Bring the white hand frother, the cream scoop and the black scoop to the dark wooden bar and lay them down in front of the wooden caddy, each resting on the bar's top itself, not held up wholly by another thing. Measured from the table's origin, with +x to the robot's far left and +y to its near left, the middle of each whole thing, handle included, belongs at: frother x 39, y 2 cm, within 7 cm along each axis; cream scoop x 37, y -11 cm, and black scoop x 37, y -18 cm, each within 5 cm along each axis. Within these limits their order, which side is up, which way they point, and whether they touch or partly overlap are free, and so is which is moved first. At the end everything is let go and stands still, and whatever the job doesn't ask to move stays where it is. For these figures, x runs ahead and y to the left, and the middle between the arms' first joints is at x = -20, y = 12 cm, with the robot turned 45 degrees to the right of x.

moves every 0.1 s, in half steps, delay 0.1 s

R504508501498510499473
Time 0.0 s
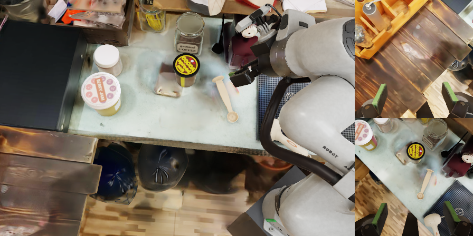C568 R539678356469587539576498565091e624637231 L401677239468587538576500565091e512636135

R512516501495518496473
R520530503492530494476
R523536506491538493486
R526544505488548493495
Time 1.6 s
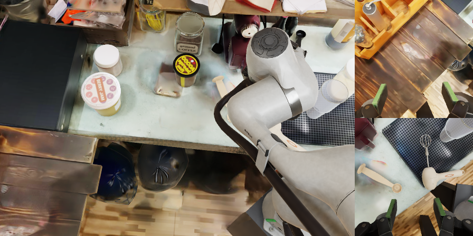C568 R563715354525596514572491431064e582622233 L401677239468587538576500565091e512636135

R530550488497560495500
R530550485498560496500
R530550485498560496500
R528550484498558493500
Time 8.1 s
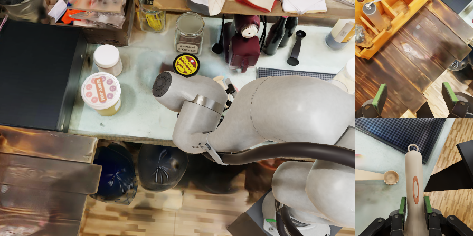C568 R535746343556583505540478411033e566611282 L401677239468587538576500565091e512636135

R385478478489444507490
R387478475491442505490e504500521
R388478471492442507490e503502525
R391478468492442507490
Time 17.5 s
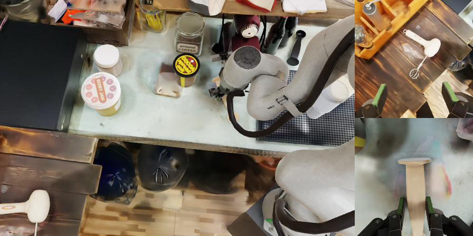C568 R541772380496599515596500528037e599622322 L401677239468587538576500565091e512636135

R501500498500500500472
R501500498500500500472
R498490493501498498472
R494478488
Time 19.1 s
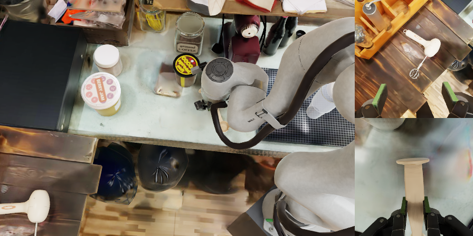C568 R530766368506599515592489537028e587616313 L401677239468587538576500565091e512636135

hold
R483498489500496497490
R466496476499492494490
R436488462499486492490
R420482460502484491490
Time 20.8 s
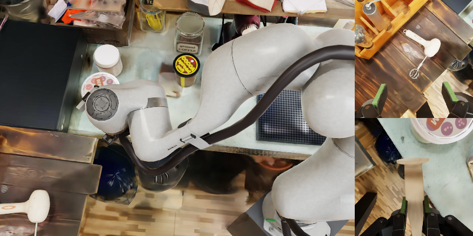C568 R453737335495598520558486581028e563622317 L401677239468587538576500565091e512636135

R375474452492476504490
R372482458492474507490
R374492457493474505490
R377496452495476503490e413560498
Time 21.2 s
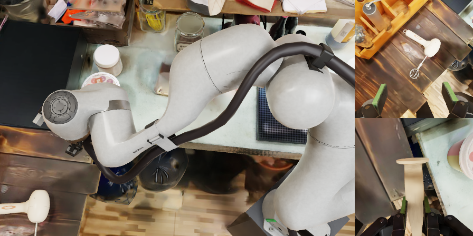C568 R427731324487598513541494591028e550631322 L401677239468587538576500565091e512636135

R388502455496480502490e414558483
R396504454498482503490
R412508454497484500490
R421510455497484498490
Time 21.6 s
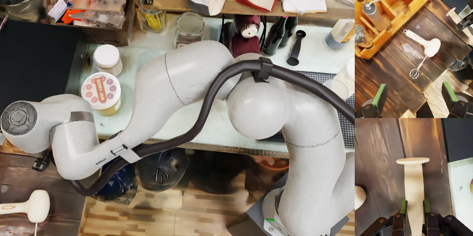C568 R405732313483598507527498596028e533643319 L401677239468587538576500565091e512636135

R432512457498486496490
R440514460500488497490
R455526470500492497490
R466534478500494497490
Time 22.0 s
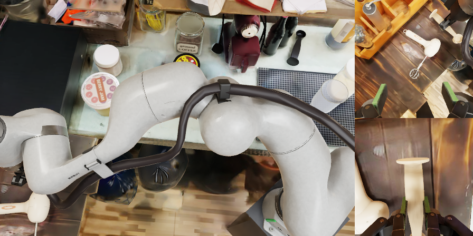C568 R392734303484599503517500599028e521654314 L401677239468587538576500565091e512636135

R479536488
R485534493
R494526501
R496520502
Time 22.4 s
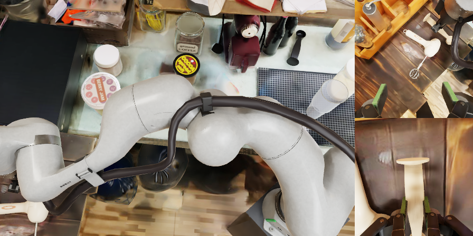C568 R388741301485599502515500599028e517661311 L401677239468587538576500565091e512636135

R499510502500500500522
R498506499500500500522
R500504500500500500522
R500504500500500500514
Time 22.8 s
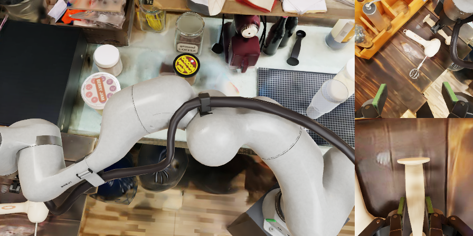C568 R388743301485599502515500599040e516662311 L401677239468587538576500565091e512636135

R500502500500500500505
hold
hold
R502480501
R504458501
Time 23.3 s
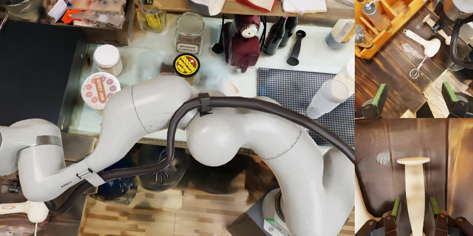C568 R388743301485599502515500599050e517661311 L401677239468587538576500565091e512636135

R514426511498504506500
R525412520494506511500
R542426538493508515500
R554444545492510517500
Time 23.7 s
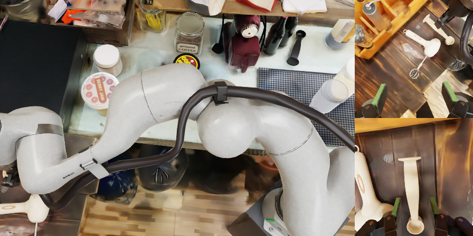C568 R390728304479598500518503598050e523653315 L401677239468587538576500565091e512636135

R572476551492514514500
R591494559491516511500e599426532
R608520567493518505500e598430518
R615532567496518502500
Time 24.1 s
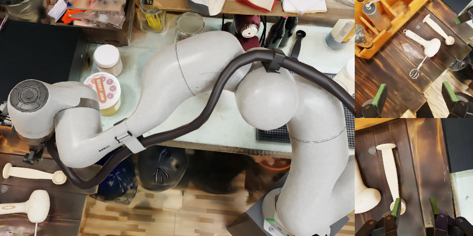C568 R405723316470595498527511596050e541639324 L401677239468587538576500565091e512636135

R616544563497518498500
R613544563496518499500
R615544564497520500500
R615542564499522502500e564456477
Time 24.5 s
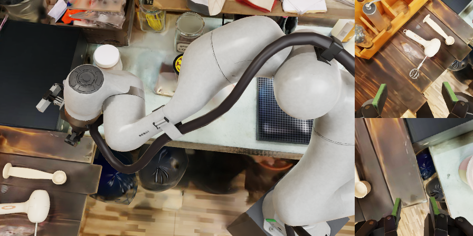C568 R429732331471596499540513590050e558630325 L401677239468587538576500565091e512636135

R616542563499524502500e556458468
R614542562497524500500
R616542560497522500500
R616542560497524500500
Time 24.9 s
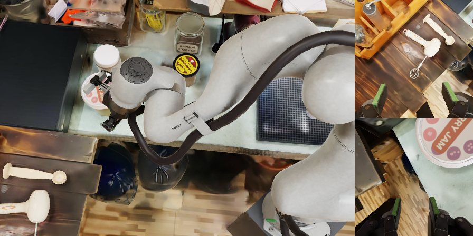C568 R453741344470596503556515582050e570622321 L401677239468587538576500565091e512636135

R618540557497524500500
R619540553497526500500
R620538551497526500500e531482473
R621538549497526500500e525484474
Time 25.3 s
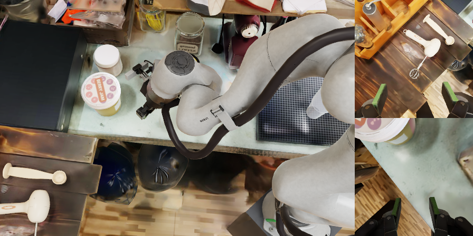C568 R477750357471596506570517569050e580619318 L401677239468587538576500565091e512636135

R623534548499526502500
R624532549499528502500
R629526550500530500500
R627522549503532500500
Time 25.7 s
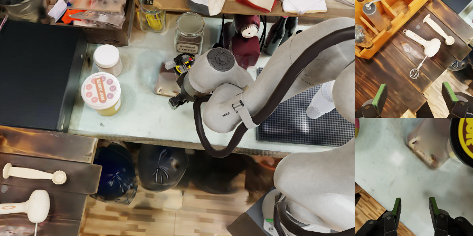C568 R503757367472596510583519553050e586617314 L401677239468587538576500565091e512636135

R625512548504532501500
R628510544504534501500
R631504547504534501500
R630500548507534501500
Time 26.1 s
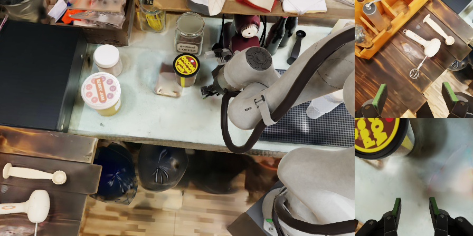C568 R530760377475595519593518531050e592615310 L401677239468587538576500565091e512636135

R629496546507534501500
R629494546507534501500
R628492547508532503500
R628490547509530505500
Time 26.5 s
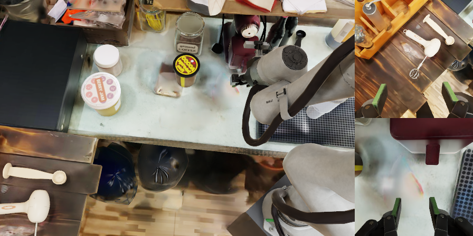C568 R558759388480594529598519507050e598615306 L401677239468587538576500565091e512636135

R627490546508530506500
R625490548509528507500
R613490548508524509500
R606492543507522508500
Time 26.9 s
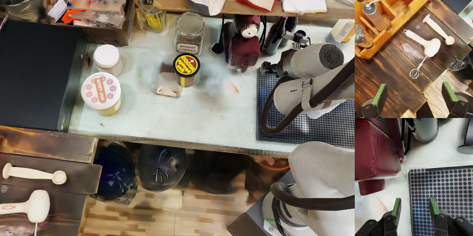C568 R584757397483590539596523486050e607616304 L401677239468587538576500565091e512636135

R589492539505518507500
R580494535505516504500
R559498528505512504500
R553502526503510502500
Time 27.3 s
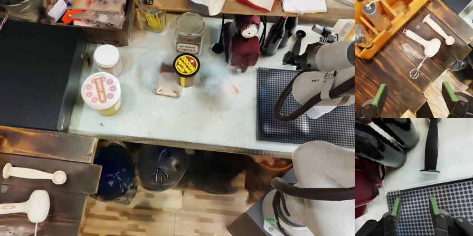C568 R602755405485588545592529475050e618620303 L401677239468587538576500565091e512636135

R536504523500506503500
R522506520499504502500
R510504510
R502502504
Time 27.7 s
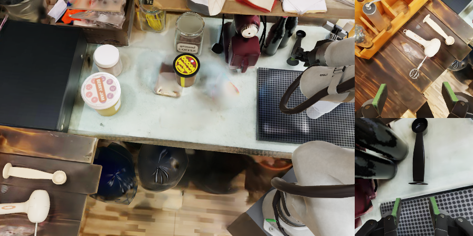C568 R609755409486587547591530471050e622622304 L401677239468587538576500565091e512636135

hold
hold
hold
R505514517494502498500
R507528531491504495500
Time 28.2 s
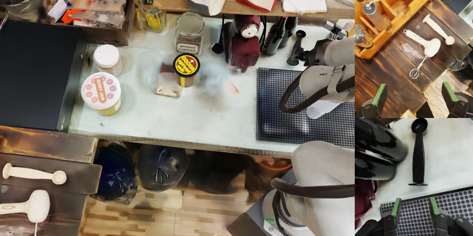C568 R609756409486588546591530471050e621623306 L401677239468587538576500565091e512636135

R506538551487504495500
R507544556485504493500
R513544551485502496500
R511538547488502496500
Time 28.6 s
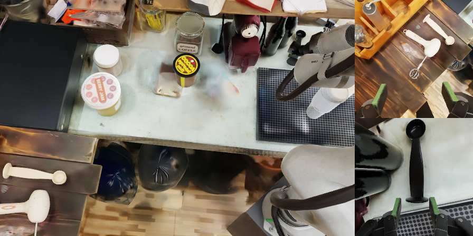C568 R610764418490592538591524466050e617626317 L401677239468587538576500565091e512636135

R510530533490502497500
R511524529492502497500
R504516521
R507512513496502499500
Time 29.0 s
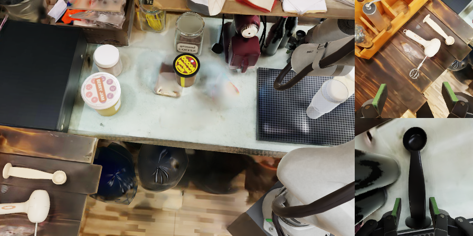C568 R612769425492594533591520464050e616630324 L401677239468587538576500565091e512636135

R503506505496500499460
R499502504498500499460
R500500503500500500460
R503502500500500500463
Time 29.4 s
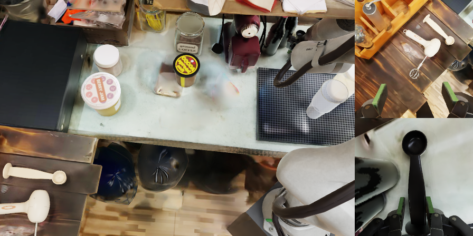C568 R612770426493595531591519463033e616632326 L401677239468587538576500565091e512636135

R502500501500500500472
R500500500500500500473
R499488492503502502472
R500478484508502503490
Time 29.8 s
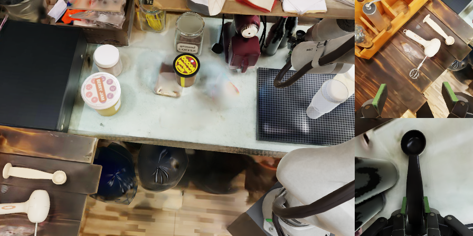C568 R612770426493595532591519463028e617631325 L401677239468587538576500565091e512636135

R498458473515506510490
R495448468520510513490
R495448468520512513490
R495456471519512512490
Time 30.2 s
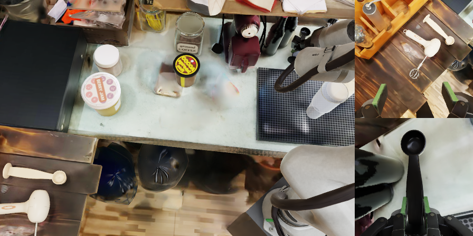C568 R612762422488590542587530460028e620628317 L401677239468587538576500565091e512636135

R489464479515510510490
R490470480514508508490
R495484486505504504490
R498494496
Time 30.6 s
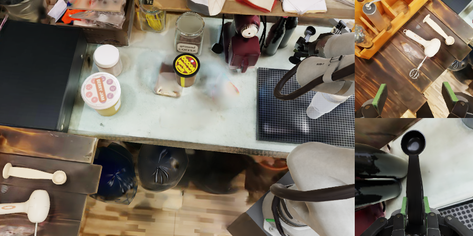C568 R610755418486584552582540458028e623625310 L401677239468587538576500565091e512636135

hold
hold
hold
hold
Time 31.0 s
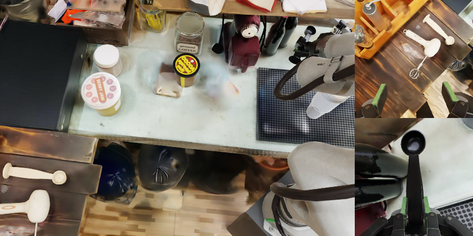C568 R610755418486584552582540458028e623625309 L401677239468587538576500565091e512636135

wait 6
R495486491508506503490
R489474481512510507490
R469460458513516513490
R456456445511522519490
R425470434496522522490
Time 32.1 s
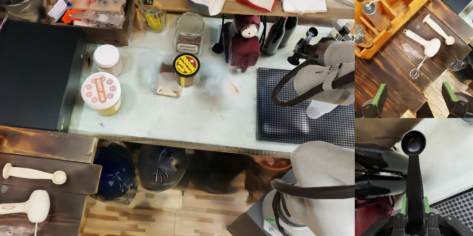C568 R607749413485579559574549454028e622622305 L401677239468587538576500565091e512636135

R404492425480518522490
R392508428468510521490
R395514430464504520490
R390518424464494520490
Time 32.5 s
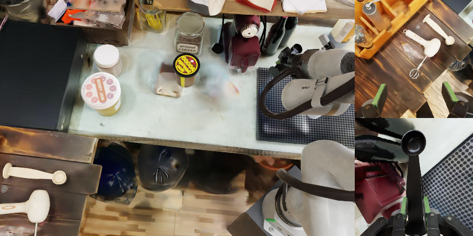C568 R586749398479585548560550438028e615616297 L401677239468587538576500565091e512636135

R390512426465486518490
R388506422471478518490
R386502421475474516490
R388492420483468512490
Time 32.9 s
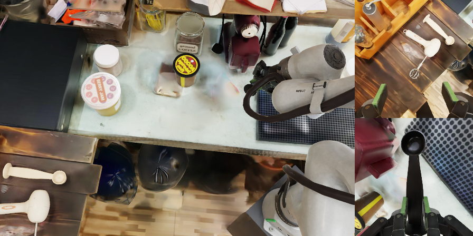C568 R563752381464591523562541434028e621618292 L401677239468587538576500565091e512636135

R389486418485464509490
R387476424491460508490
R386472428494458508490
R381464437499454507490
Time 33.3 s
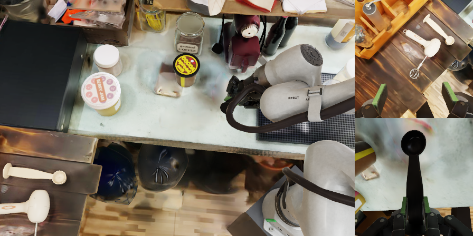C568 R539750363455589503576540449028e627622294 L401677239468587538576500565091e512636135

R381460445503450505490
R378452461509446505490
R377448469511444506490
R375446481513442505490
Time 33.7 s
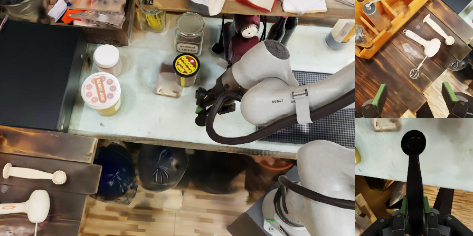C568 R514742351454588488588544483028e625624304 L401677239468587538576500565091e512636135

R374448485513442505490
R375452491515442507490
R376456489517442508490
R376464487518444506490
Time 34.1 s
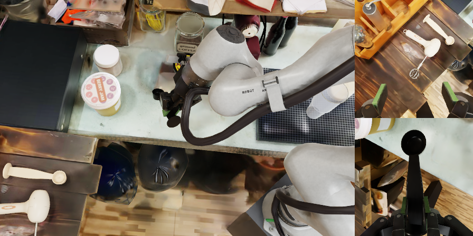C568 R488732346458588479584547527028e613626319 L401677239468587538576500565091e512636135

R376470484520446503490
R373482477523450500490
R377490475524452499490
R382500469524456499490
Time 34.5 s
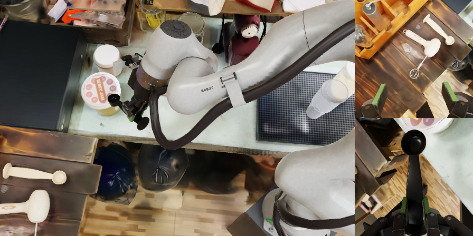C568 R462727340465591477564541565028e593627329 L401677239468587538576500565091e512636135

R385504468524460499490
R388508465527464498490e383508487
R389510464527468498490e385512481
R393510467525470497490
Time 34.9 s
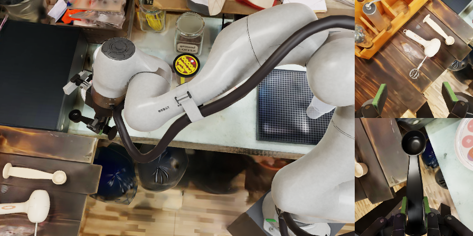C568 R438728331471595485542527587028e569629329 L401677239468587538576500565091e512636135

R399512469522472497490
R406516474518476499490
R410516475517478501490
R423518478516480500490
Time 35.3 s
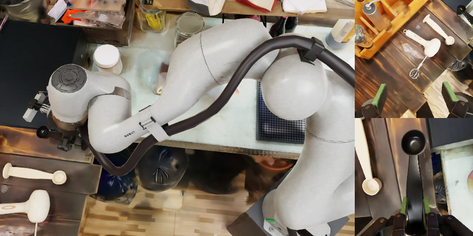C568 R418730323474596494523512597028e550635326 L401677239468587538576500565091e512636135

R428520482513484500490e434536481
R444526487510488500490e447534484
R452530490507490501490
R470532497504492501490
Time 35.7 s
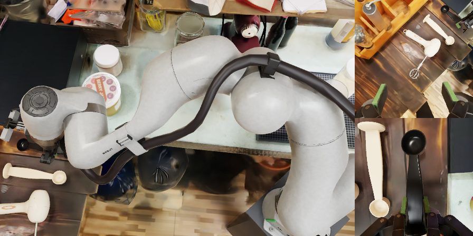C568 R405735317475597500512503599028e537641323 L401677239468587538576500565091e512636135

R479534504
R489524504
R493518502
R498508503502500501523
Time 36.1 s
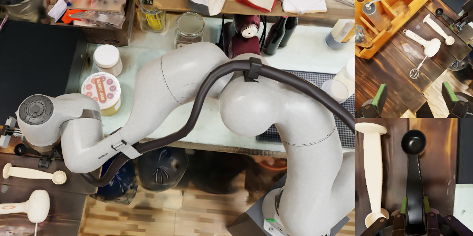C568 R402740317474597500509502600028e533646323 L401677239468587538576500565091e512636135

R499504504502500501523
R499502504500500500523
R499502504500500500515
R499500504500500500506
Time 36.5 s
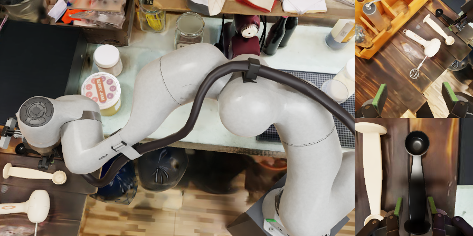C568 R402741317474597501509502600048e533646323 L401677239468587538576500565091e512636135

R499500504
hold
hold
hold
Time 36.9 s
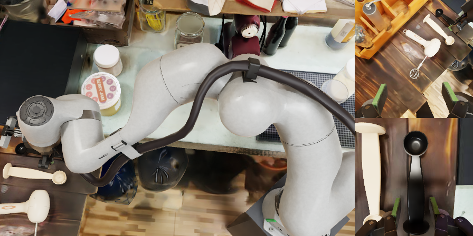C568 R402741317474597501509502600051e533646323 L401677239468587538576500565091e512636135

R502480501
R506460499
R517430501
R526414500
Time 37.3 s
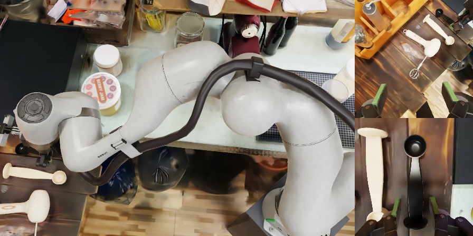C568 R402736317474596501509501600051e535644322 L401677239468587538576500565091e512636135

R537414501498500499540
R545424505498500499540
R545442505498500499538
R540450504500500500529e541454476
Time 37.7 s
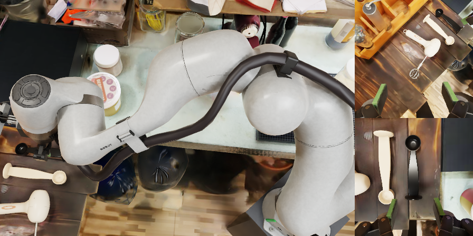C568 R408719318474597501509502600067e543635320 L401677239468587538576500565091e512636135

R531464499500498500520e531464476
R526470500500500500511
R513488500
R506498502
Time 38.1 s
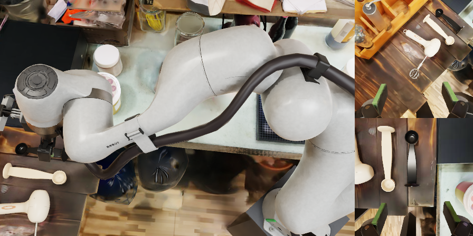C568 R414711319474597501509501600091e549629317 L401677239468587538576500565091e512636135

R502502497
hold
hold
hold
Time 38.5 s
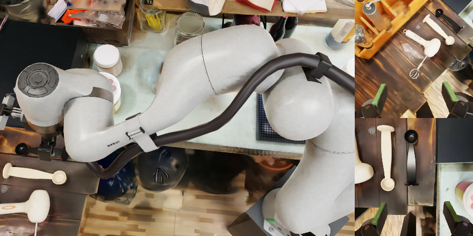C568 R414711319474597501509502600091e549628317 L401677239468587538576500565091e512636135

hold
hold
hold
hold
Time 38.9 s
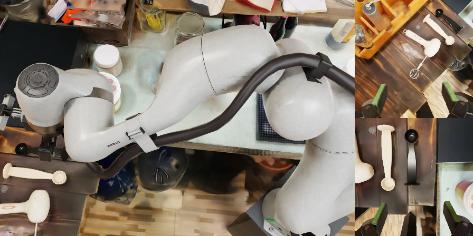C568 R414711319474597501509502600091e549628317 L401677239468587538576500565091e512636135

hold
hold
hold
hold
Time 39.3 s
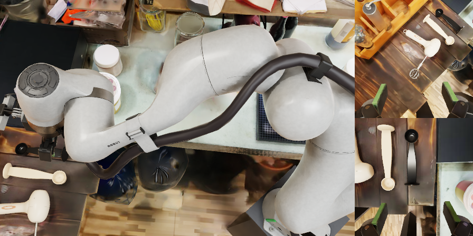C568 R414711319474597501509502600091e549628317 L401677239468587538576500565091e512636135

hold
hold
hold
hold
